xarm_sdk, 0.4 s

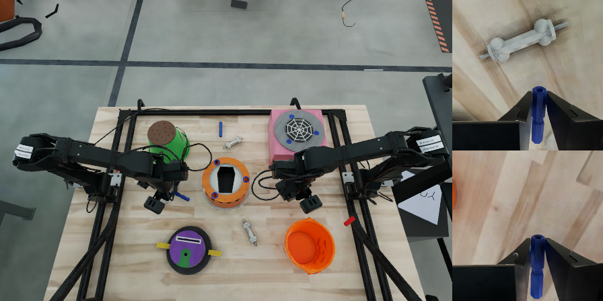R -13 -221 65, -12 4 -99, 92 39 -10, 13. L -3 208 60, -4 -16 -99, 89 -45 4, 13. Camera -254 5 919, 44 1 -90, -1 -100 -2
right.set_servo_cartesian([-13.3, -221.4, 65.3, -174.5, -4.6, 112.7])
right.set_gripper_position(137)
left.set_servo_cartesian([-2.9, 208.1, 59.8, 177.8, 9.1, 62.8])
left.set_gripper_position(134)

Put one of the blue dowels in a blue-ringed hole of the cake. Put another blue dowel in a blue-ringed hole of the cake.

right.set_servo_cartesian([-12.6, -206.9, 85.6, -176.0, -12.3, 110.8])
right.set_gripper_position(0)
left.set_servo_cartesian([-5.1, 201.9, 71.9, 173.3, 10.3, 54.9])
left.set_gripper_position(0)
